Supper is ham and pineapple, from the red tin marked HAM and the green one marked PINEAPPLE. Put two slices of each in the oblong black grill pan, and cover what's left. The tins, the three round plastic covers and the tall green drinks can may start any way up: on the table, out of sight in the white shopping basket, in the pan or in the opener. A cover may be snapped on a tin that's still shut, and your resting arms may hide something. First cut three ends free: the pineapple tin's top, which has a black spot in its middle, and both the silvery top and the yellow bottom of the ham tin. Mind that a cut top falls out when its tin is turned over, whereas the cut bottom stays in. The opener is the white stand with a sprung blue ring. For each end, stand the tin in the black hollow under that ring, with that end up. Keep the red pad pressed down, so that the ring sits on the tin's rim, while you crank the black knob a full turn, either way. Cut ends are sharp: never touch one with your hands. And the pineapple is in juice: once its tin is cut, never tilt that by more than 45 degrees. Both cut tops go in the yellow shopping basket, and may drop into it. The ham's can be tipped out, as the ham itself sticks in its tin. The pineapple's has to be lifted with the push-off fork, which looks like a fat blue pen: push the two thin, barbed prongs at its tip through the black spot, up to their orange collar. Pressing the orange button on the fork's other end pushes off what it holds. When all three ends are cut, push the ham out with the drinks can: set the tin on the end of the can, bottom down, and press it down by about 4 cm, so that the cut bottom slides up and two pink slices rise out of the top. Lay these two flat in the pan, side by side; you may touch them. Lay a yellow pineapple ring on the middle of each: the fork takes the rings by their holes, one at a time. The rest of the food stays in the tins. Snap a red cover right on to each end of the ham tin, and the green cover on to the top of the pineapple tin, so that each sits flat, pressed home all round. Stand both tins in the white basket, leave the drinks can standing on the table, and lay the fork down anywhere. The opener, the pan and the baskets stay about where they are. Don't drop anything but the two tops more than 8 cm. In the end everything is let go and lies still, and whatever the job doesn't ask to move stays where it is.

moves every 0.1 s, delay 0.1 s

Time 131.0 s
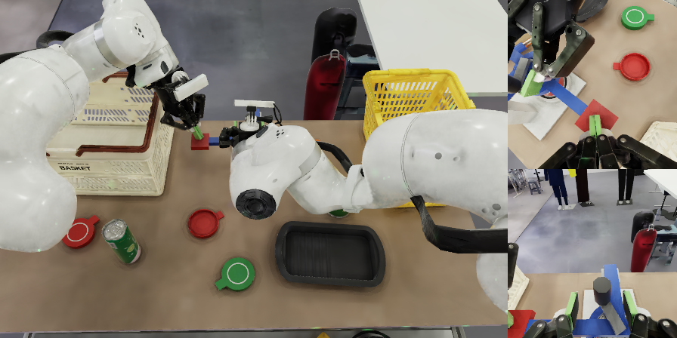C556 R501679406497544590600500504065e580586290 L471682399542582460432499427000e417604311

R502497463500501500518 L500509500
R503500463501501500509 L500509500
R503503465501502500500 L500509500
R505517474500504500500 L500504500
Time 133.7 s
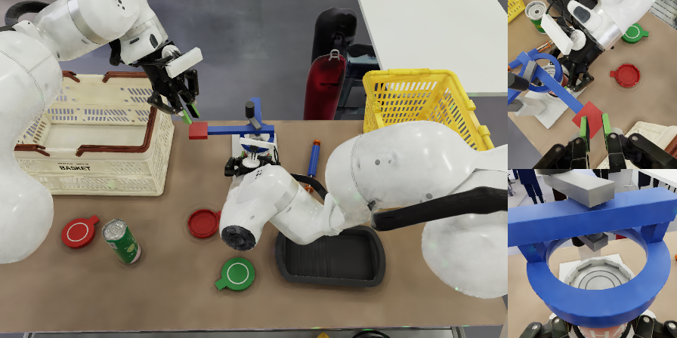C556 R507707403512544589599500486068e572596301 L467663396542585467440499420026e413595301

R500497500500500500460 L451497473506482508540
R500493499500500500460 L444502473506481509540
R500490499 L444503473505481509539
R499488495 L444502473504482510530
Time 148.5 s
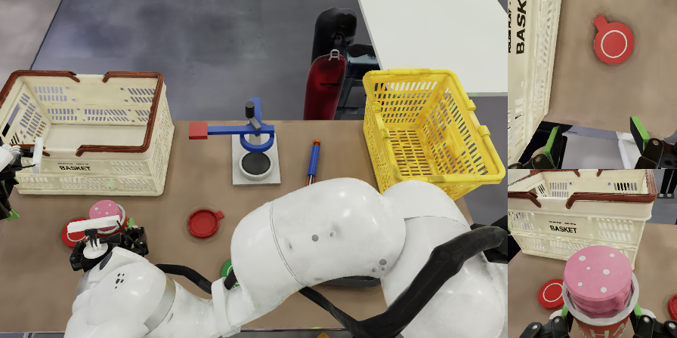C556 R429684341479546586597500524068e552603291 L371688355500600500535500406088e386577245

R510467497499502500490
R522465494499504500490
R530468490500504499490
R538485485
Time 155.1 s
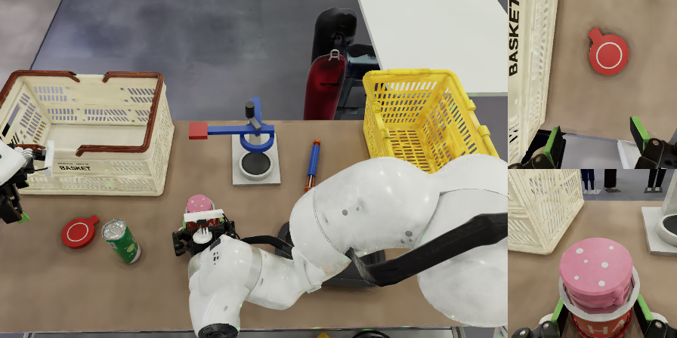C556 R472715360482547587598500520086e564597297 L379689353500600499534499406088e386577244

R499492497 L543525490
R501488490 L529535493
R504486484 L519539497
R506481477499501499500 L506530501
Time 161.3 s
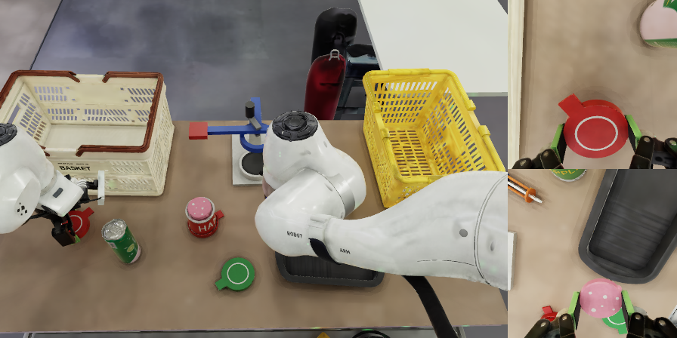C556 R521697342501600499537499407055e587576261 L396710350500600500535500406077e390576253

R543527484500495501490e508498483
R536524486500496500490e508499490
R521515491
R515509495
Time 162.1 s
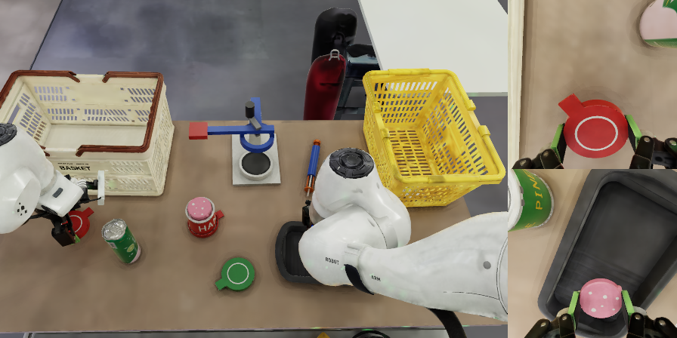C556 R541708336500600500543500410055e590576252 L396710350500600500535500406077e390576253

hold
R499503500
R499506500500499500490
R499512501
R499517501
R499519502
R498518502
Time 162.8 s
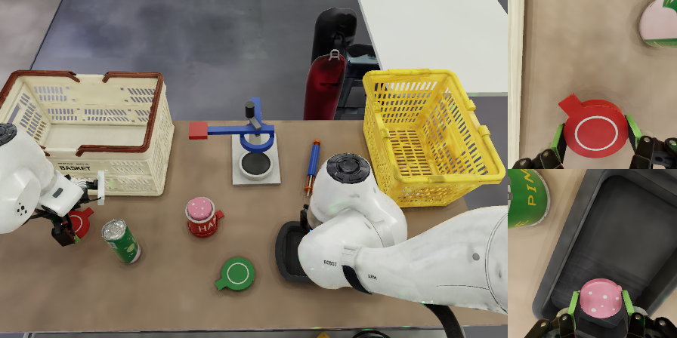C556 R540713336500600499544499410055e589576256 L396710350500600500535500406077e390576253

R499512502
R499508501
R500503500
R500502500
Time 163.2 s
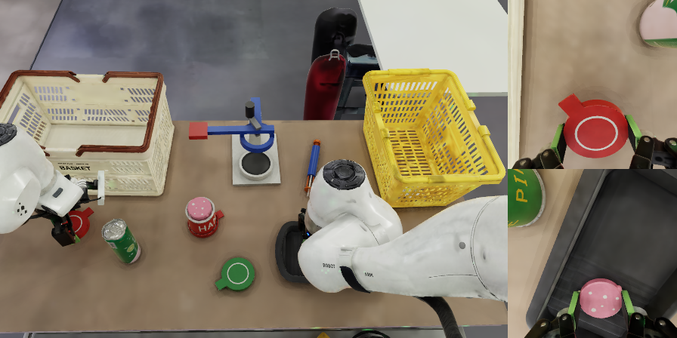C556 R540717336500600500544500410055e589576261 L396710350500600500535500406077e390576253

R500502500
R500502500
R500502500
R500502500
R501502500
R501502500
R500502500500500500516
R500502500500500500516
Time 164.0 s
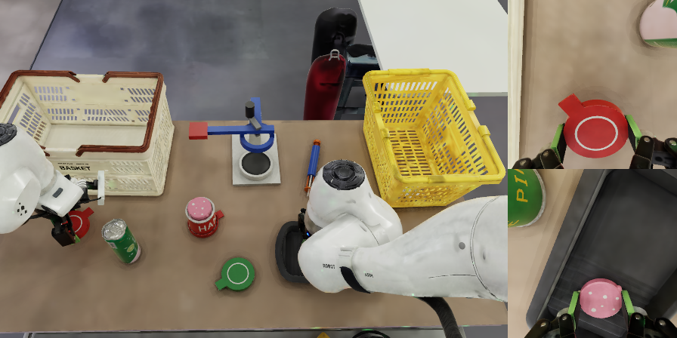C556 R540717336500600500544500410055e589576262 L396710350500600500535500406077e390576253

R500502500500500500516
R501501500500500500509
R500495500
R500491500
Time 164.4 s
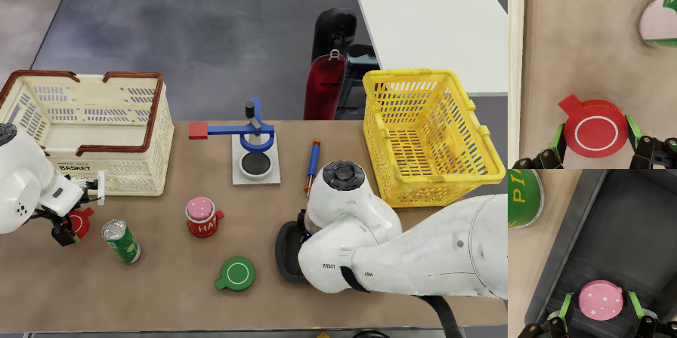C556 R540718336500600500544500410071e589576262 L396710350500600500535500406077e390576253

R499482499
R497475499
R487471503500501500500
R478471507500502500500
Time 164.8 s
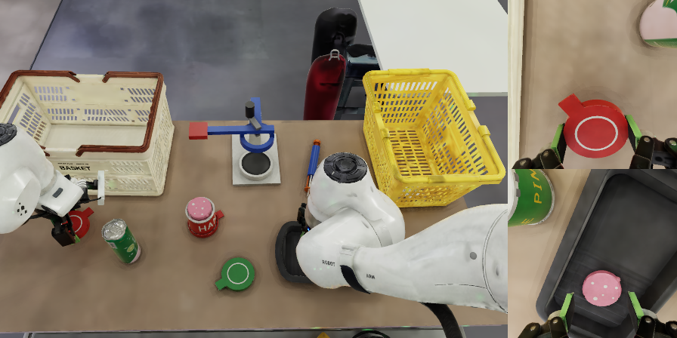C556 R539710337500600500544500410070e589576257 L396710350500600500535500406077e390576253

R461476512499504500500
R451479516499506500500
R442483521499506500500
R442484523499506500500
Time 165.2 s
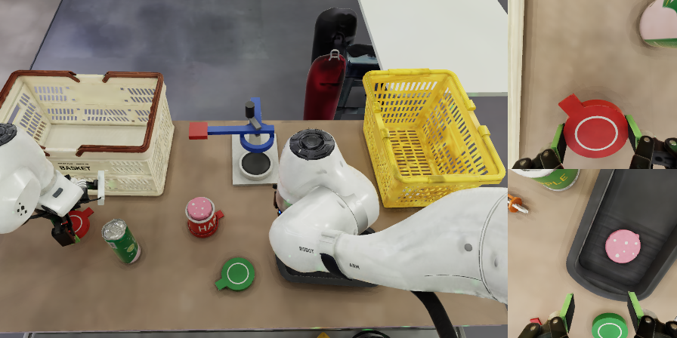C556 R522700341500600501538501407070e588577261 L396710350500600500535500406077e390576253

R441484523499507499500
R440484522499507499500
R440484521500506499500
R441483521500506499500
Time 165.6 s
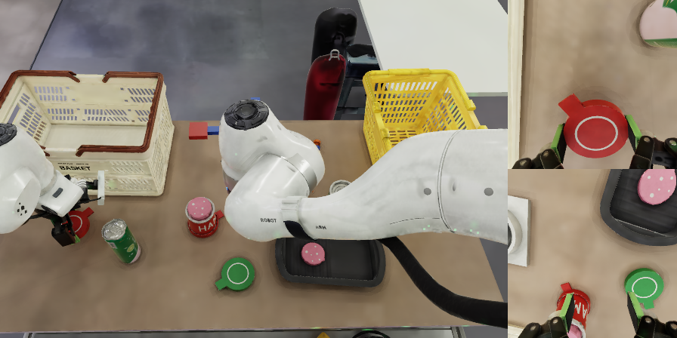C556 R496694350499600500528500404070e584582281 L396710350500600500535500406077e390576253

R449485519500506499500
R456487518499505499500
R472492512500503499500
R482495507500502499500
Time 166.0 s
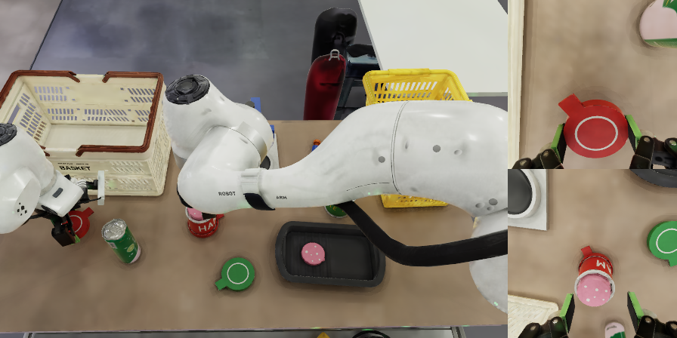C556 R476688356499600500521500402070e576591295 L396710350500600500535500406077e390576253

R494497502
hold
hold
hold
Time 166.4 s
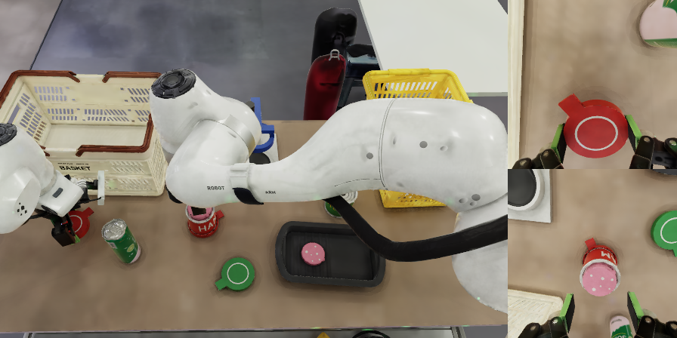C556 R473687357500600500519500402070e574593298 L396710350500600500535500406077e390576253

hold
R500506500500500500506
R500511500500500500506
R499522500500500500505
R498527501
R497523501
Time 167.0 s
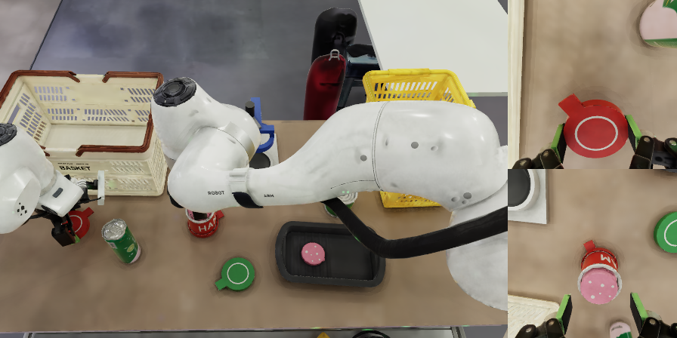C556 R473693357500600500520500402076e573594299 L396710350500600500535500406077e390576253

R498515501
R500504500
hold
hold
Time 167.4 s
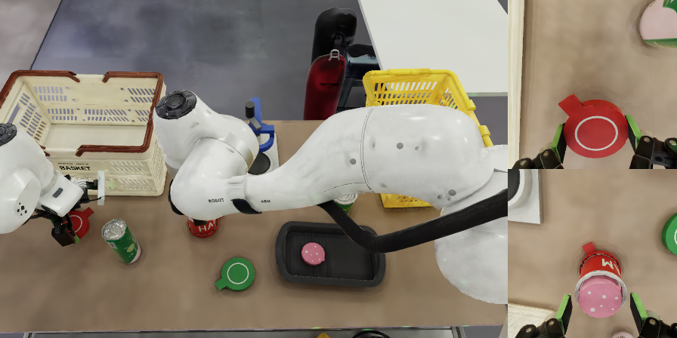C556 R472699357500600500520500402076e572596301 L396710350500600500535500406077e390576253

hold
R500500500500500500460 L502495500500500498490
R500500500500500500460 L505489500501500497490
R500500500500500500460 L512475499502500492490
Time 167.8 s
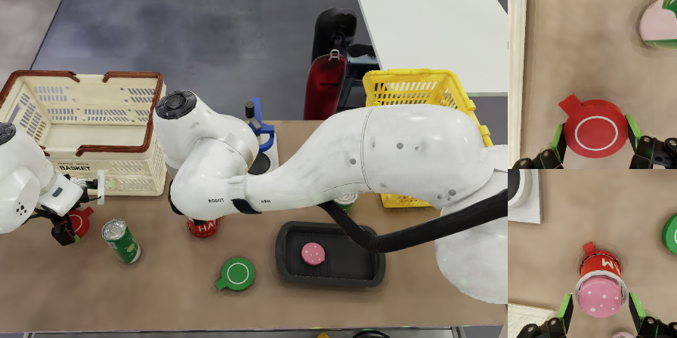C556 R472699357500600500520500402069e572596301 L397709350501600501535500406077e389576251

R500500500500500500460 L517465499503500489490
R500496500500500500460 L523455498504500485490
R501491499500500500460 L525451499504500484490
R509486495500501500460 L534457499503500486490
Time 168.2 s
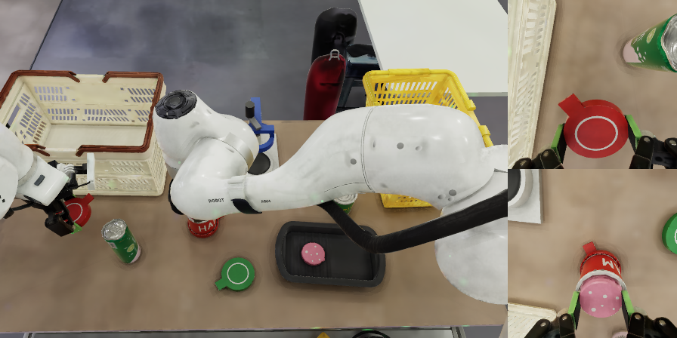C556 R472698357500600500519500402055e572595300 L404693351517598508536501407077e384578239

R518485491 L539465498503500488490
R536492483499502500490 L551481498502498493490
R547499477499503500490 L557488497501497496490
R558507472500503501490 L563497497500497499490
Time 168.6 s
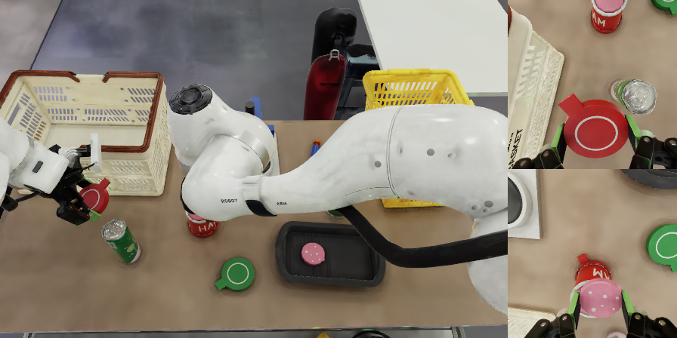C556 R482693353501600500517500401055e578589292 L422680351531594513538501407077e380580231

R562509471 L564499499500497499490
R566510473 L559506502499497502490
R566509475 L555509504497497505490
R564509477500497501490 L544519510495498511490
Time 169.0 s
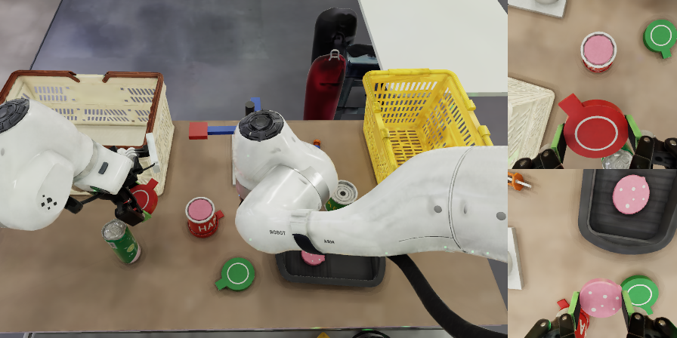C556 R510697344501600500514500401055e586578270 L447681351529595513541500409077e385578240

R565510479500496501490 L535524515494500515490
R566514483500497501490 L522528517493501517490
R566516485e513499468 L515525517493501516490
R558518489e513500480 L507516512495500511490
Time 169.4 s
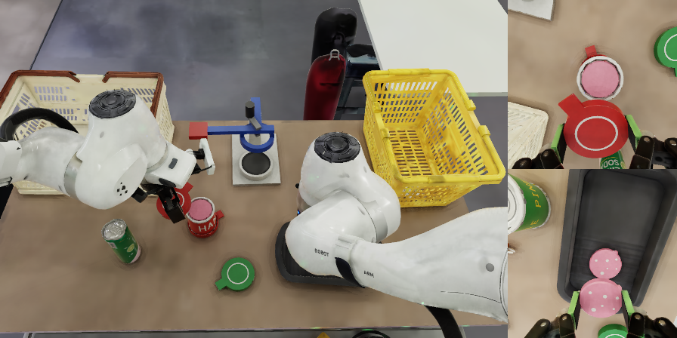C556 R538702337501600500518500402055e590576250 L460692356509600504541500409077e400576258

R550517491500498500490 L505510508497500507490
R534513496 L501503502
R522508498
R508503499
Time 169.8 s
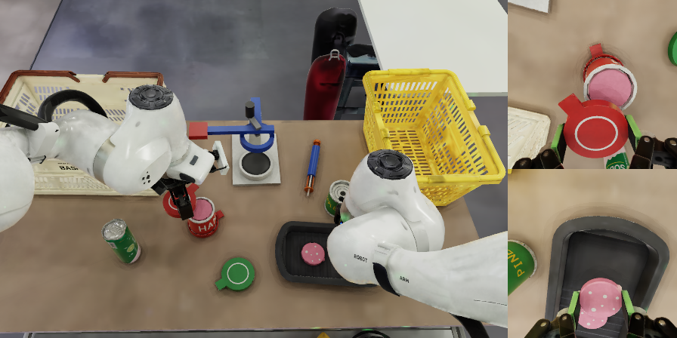C556 R557708335501600500520500402055e593576245 L461696359500600500541500409077e405578267

R503500499
hold
hold
hold
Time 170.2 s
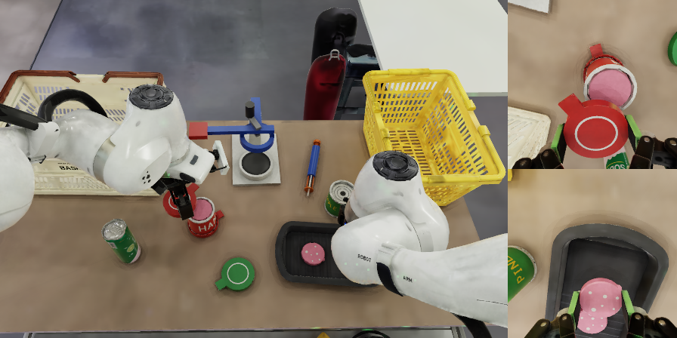C556 R559708335501600500520500402055e594576244 L461696359500600500541500409077e405578267

hold
R499503499 L506500499
R499505500 L511499498
R498512500 L521500496
R498517501 L526500495
R499519501 L522504495
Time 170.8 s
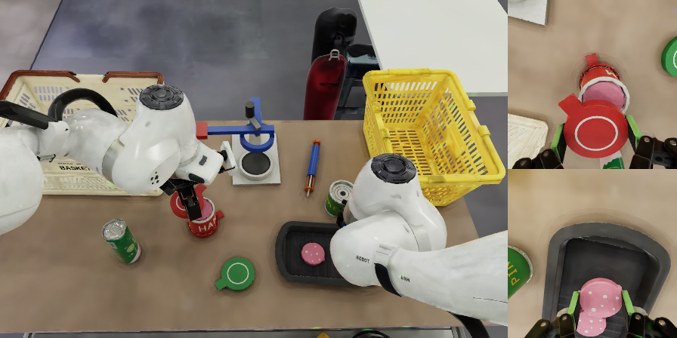C556 R558711335500600500520500402055e593576247 L467695358500600500541500409077e407578268

R500517502 L514507497
R500512502 L504508500
R500509501 L502506501
R500504501 L500502501
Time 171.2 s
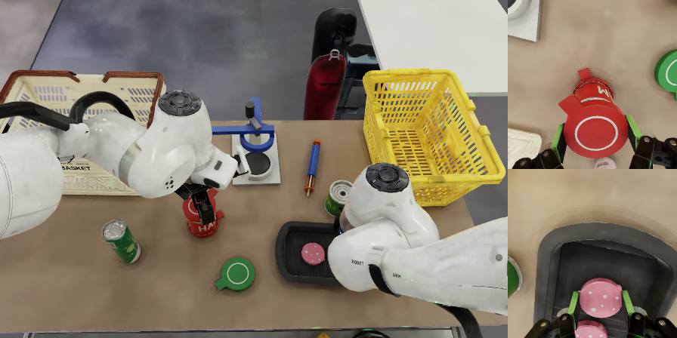C556 R558717335500600500520500402055e592575253 L472698357500600499541499409077e409579271

hold
hold
hold
hold
R500501501500501500516 L500502500
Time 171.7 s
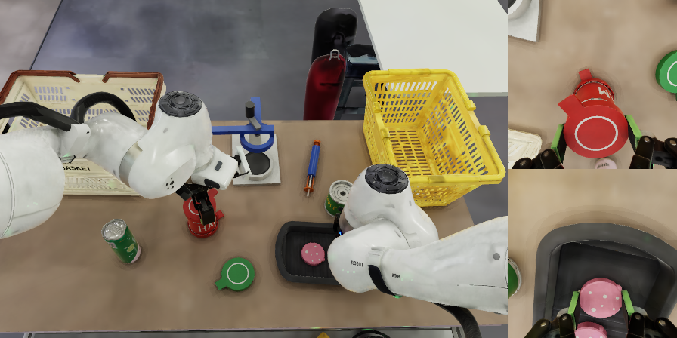C556 R558718335500600500520500402055e592575254 L473698357500600500541500409077e409579271

R500501501500501501516 L500504500
R500501500500500500516 L500506500
R500500500500500500509 L500508500
R500493500 L500506500
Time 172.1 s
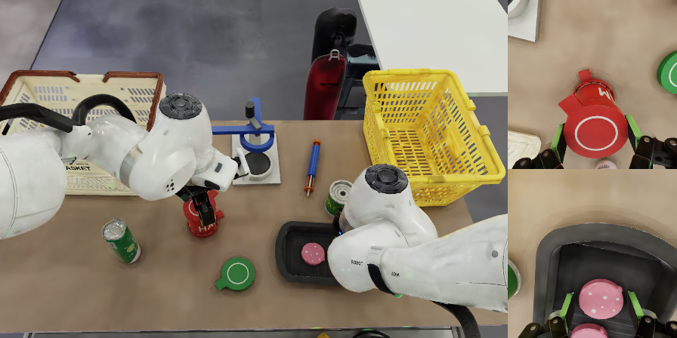C556 R558718335500600500519500402070e592575254 L472700357500600500541500409077e410579272

R500487500 L500505500
R500476499
R500469498
R500473498
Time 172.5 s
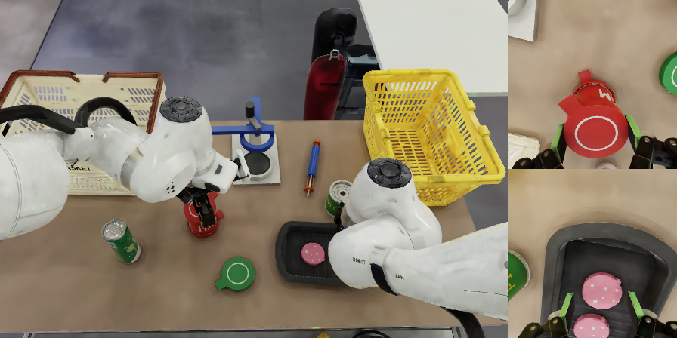C556 R558712335501600500519500402070e593576249 L472701357500600500541500409077e410580272

R500482498
R499494499
R499497499
hold
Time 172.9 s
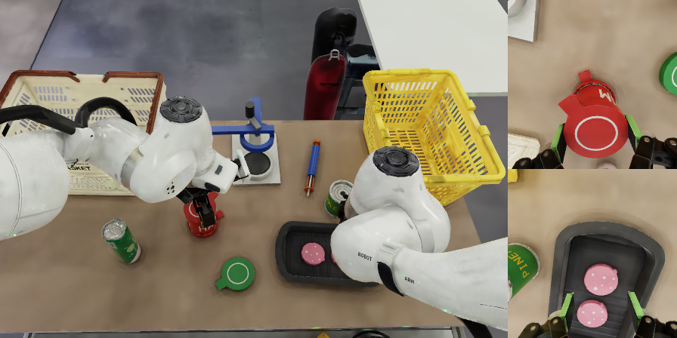C556 R558706335501600500519500402070e594576242 L473701357500600500541500409077e410580272

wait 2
L500502500
L500503500
L500505500
L501504501
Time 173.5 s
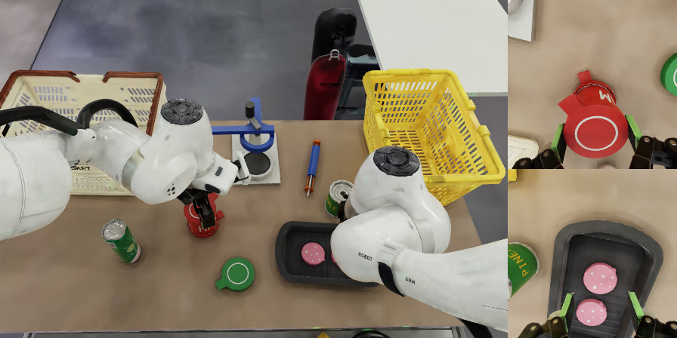C556 R558705335500600500519500402070e594576242 L472702357500600500541500409077e410580273

L500505501
L500506501
L500506501
L500506501
L500506501
L500506501
L500506501
L500506500
L500506500
L500506501
R500493502500500500475 L500504500
R500486504500501500475 L500502500
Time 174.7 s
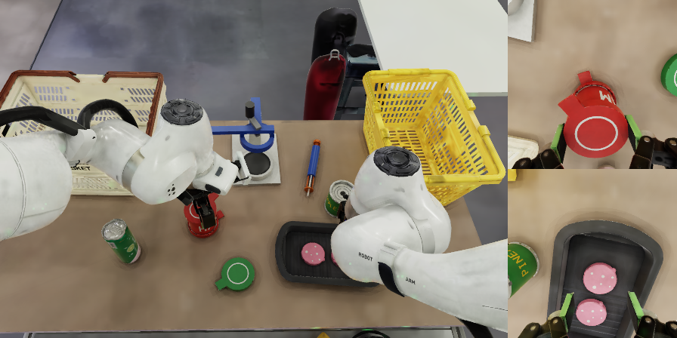C556 R558705335500600500519500402069e594576241 L473703357500600500541500409077e410580273

R500468509500501499478 L500495500
R499456512500502498488 L500488500
R500454518500496497500 L499474500
R500461521500489497500 L498462500
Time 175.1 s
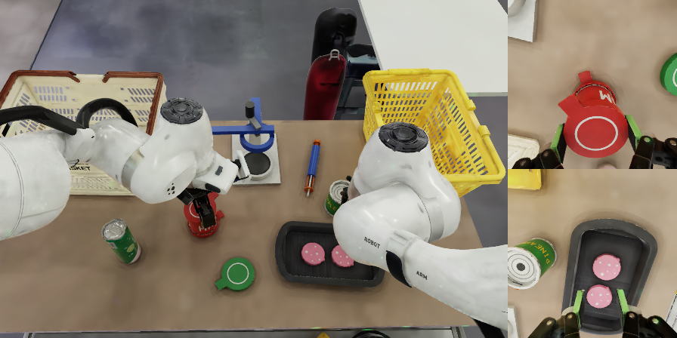C556 R557691339501600501519501402045e595577237 L472701357500600500541500409077e410579272

R500480527500478498500 L496449502
R500491529499470498500 L495444503
R499503530500465499500 L492437504
R498505532501462499500 L491433504
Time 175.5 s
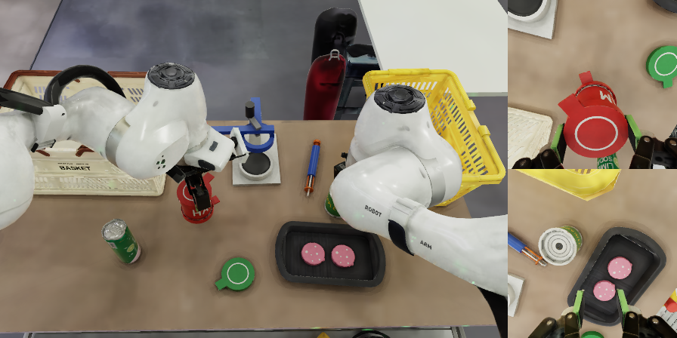C556 R556683349504600502554500416045e595576242 L471681358499600501541501409077e405577265

R498506531501461499500 L488433506499502500490
R498506532500461499500 L487436508
R498505532500462500500 L478449514
R498506532500462500500 L471459518499502499490
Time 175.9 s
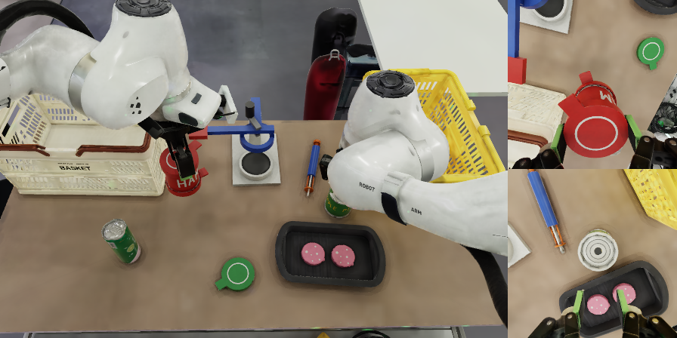C556 R555685361502600505592500460045e596575255 L465655362499600500540501408077e401576260

R498506531501461500500 L458476526500503499490
R498506532501461500500 L452485530500504499490
R499506532501461500500 L446493533500504500490
R497506531500462500500 L446494534499503500490
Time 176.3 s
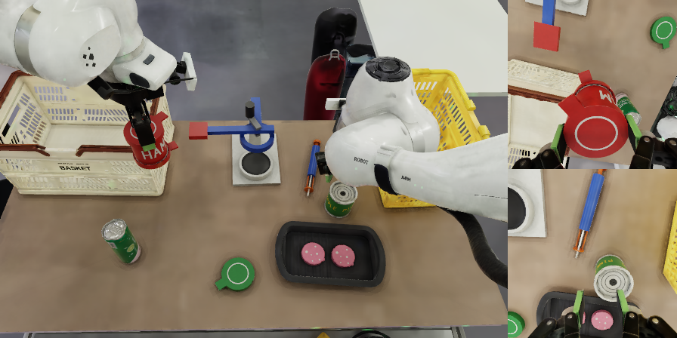C556 R554687374499600507598500519045e595576266 L446647372500600501537500407077e399577262

R497506531500462501500 L446494535499503500490
R497506531500461501500 L446494535500504500490
R498506531500461501500 L447494535500504499490
R498506531500462501500 L447494535500504499490
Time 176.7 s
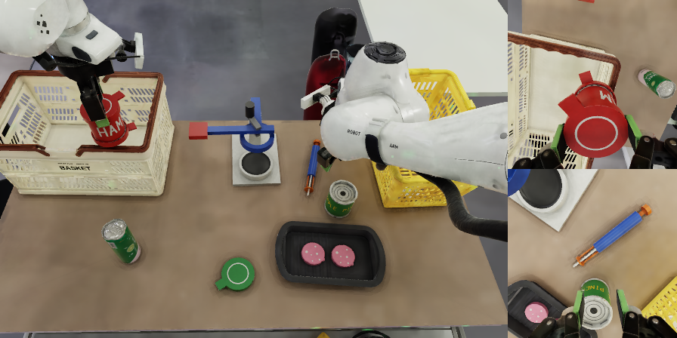C556 R552690386495600506570500571045e594579278 L422647387499600500533500405077e399578269

R498506532500462501500 L447494536499504499490
R497506531500461501500 L448495535499504499490
R497506530499461501500 L453502532500503499490
R497506529499461502500 L456509530500503499490
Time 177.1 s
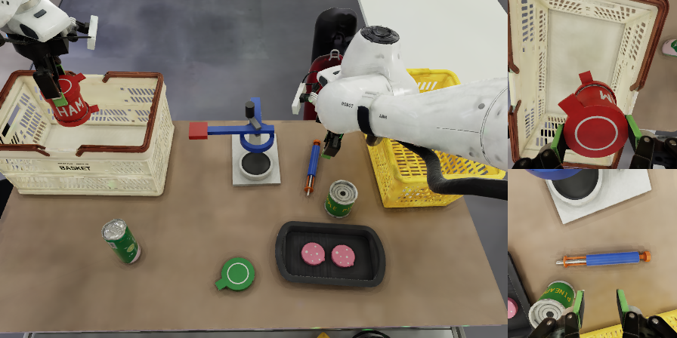C556 R551692398492600502518499598045e593584290 L398647401499600500528500404077e398581280

R498507524499461504500 L468523522500503499490
R498509519499461505500 L478532517
R498511512497460507500 L492544508
R498512509495459508500 L498549503
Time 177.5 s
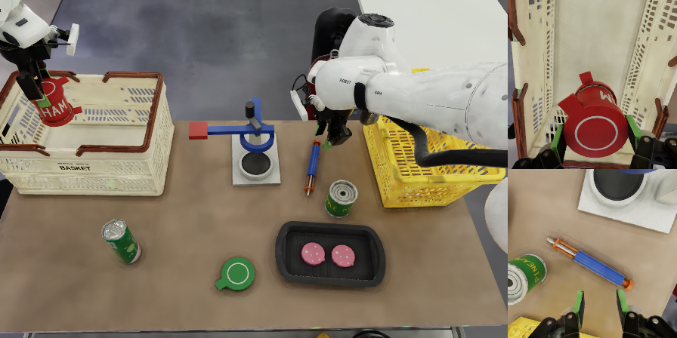C556 R550695406487599494459500591045e594591302 L385660409499600499526499403077e398585290

R498513508493459508500 L501553500
R499512508493459507500 L501552500
R498510507493464505500 L501550500
R499509507493469503500e493535528 L502548501
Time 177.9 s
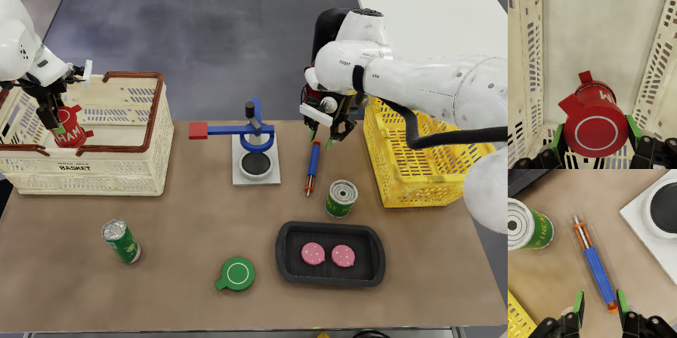C556 R549700408486596476413500550045e595602315 L384684409499600499526499403077e398587293

R501506506495479502500e492526520 L502539502
R500504505497487500500 L502531502
R502501503499495500500 L501517501
R502500501 L501509501
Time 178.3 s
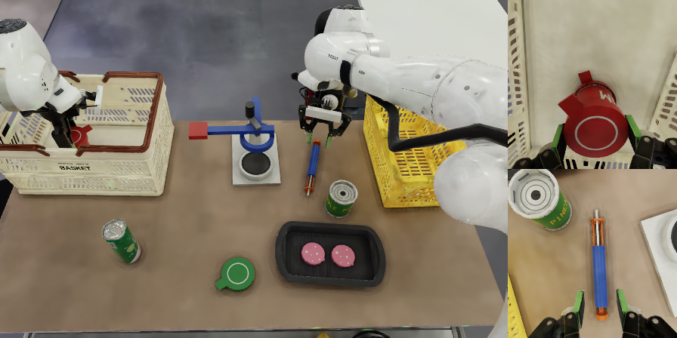C556 R548703409492594467403500523045e593611322 L384701409499600499526500403077e399590298

R501502501 L501506500
R501502501 L501507500
R501502501 L501507500
R501501501 L501507500
L501507500
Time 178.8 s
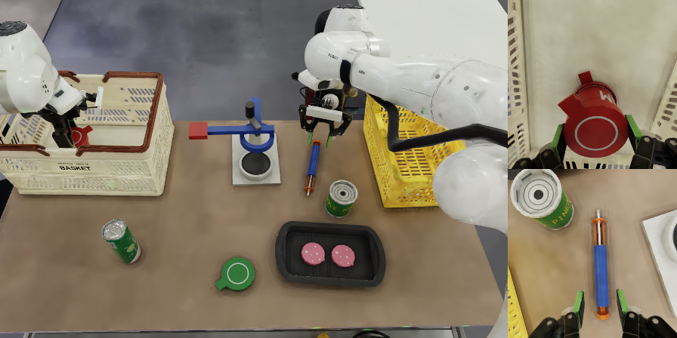C556 R549703409492594466403500523045e593612322 L384701409500600500526500403077e399590299

L501507500
L501507500
L501507500
L501507500
L501507500
L501507500
R500504499 L501507500
R499508498 L501507500
R498518494 L501507500
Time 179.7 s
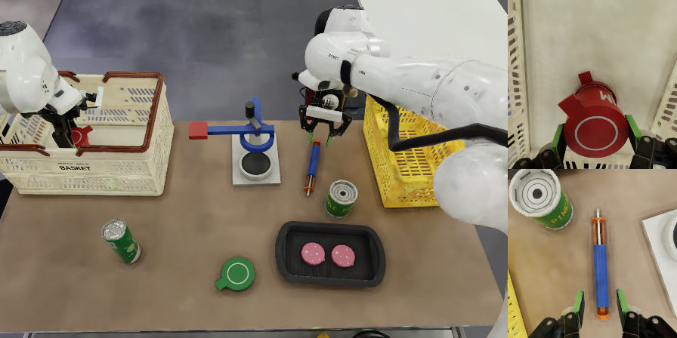C556 R549704409492594466403500524045e593612322 L384701409500600500526500403077e399590299

R497524491 L501507500
R497526490 L501507500
R497523490 L501507500
R498515493 L501507500
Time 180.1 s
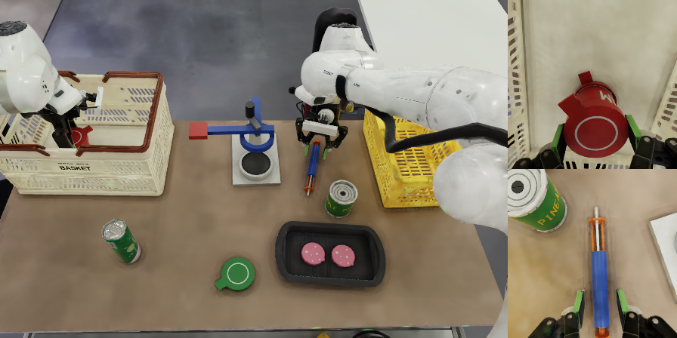C556 R547713406492594466403500524045e593612323 L384701409500600500526500403077e399590299

R500510495 L501507500
R501502498 L501507500
L501507500
L501507500
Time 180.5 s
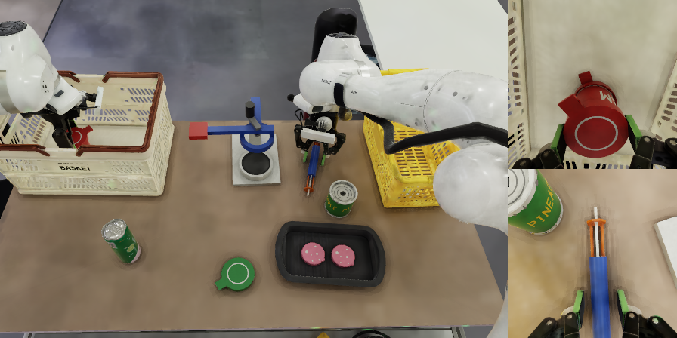C556 R547717405492594466403500524045e593612322 L384701409500600500526500403077e399590299

L501507500
L501507500
L501507500
L501507500
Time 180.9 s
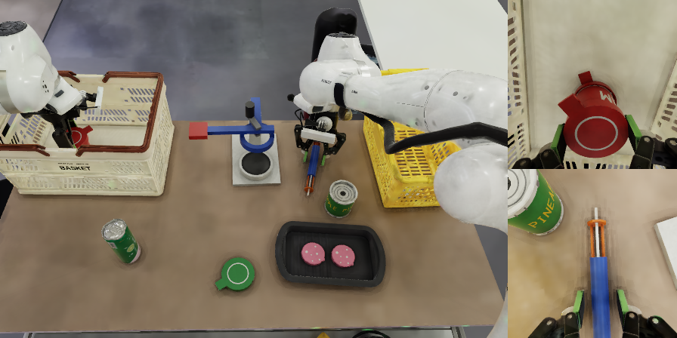C556 R547717405492594466403500524045e593612322 L384701409500600500526500403077e399590299

L501507500
L501507500
R500500500500499500460 L501507500500501499514
R500500500500499500460 L501507500500501499511
R500500500500500500460 L501507500500501499511
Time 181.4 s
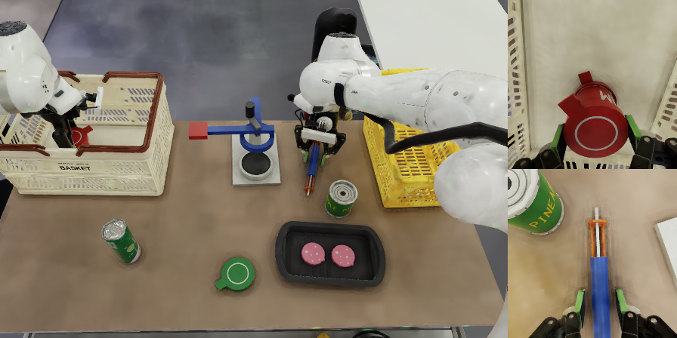C556 R547717405492594466403500523038e593612322 L384702409500600500525500403079e399590299

R500500500500500500468 L501502501501500499506
R500500500500500500478 L501489501
R500500500500500500478 L501488499
R500496500500500500478 L500483499
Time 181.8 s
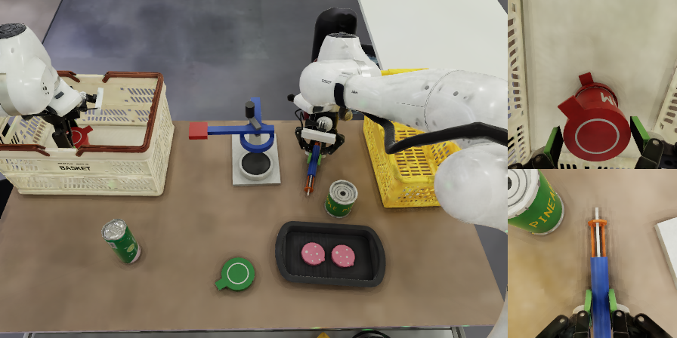C556 R547717405492594466403500523022e593611322 L384702409501600501525500403088e399590298

R500492500 L500475500
R500481499 L500458499
R499474498501501500490 L499451499
R499468493506506498490 L499446499
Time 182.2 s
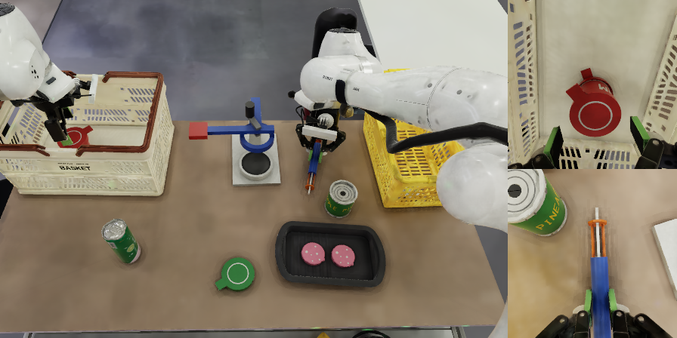C556 R547712405492594467403500523022e593608320 L385689409501600501525501403088e398588294

R499468487510510497490 L500444499
R498471477516515494490 L508447495
R498474472520520491490 L515452492499499499500
R499476469522521487490 L530464485500498497500
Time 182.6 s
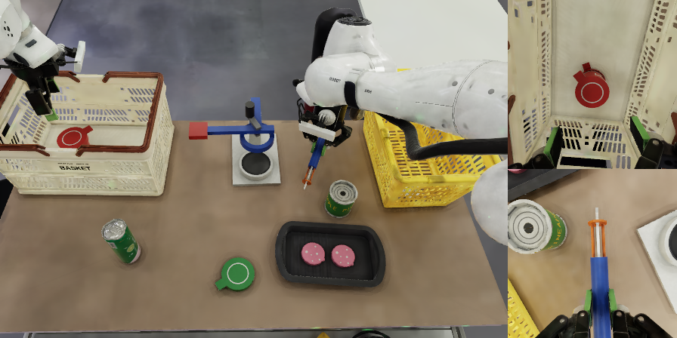C556 R547698400494599486409500541022e593593304 L387666408501600501525500403088e397584288

R501474470522521485490 L540471480501498495500
R505470475522519483490 L552478473501497494500
R508468477522516481490 L556481471501496494500
R511464479522513478490 L557482471501497494500
